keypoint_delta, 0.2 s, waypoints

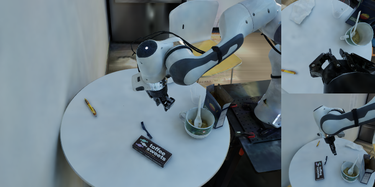R 100 799 757, 22 96 19, 73 -3 -69, 41. Camera 922, 1 69 72, 100 -1 0

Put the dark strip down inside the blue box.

R459516518501510460481502455
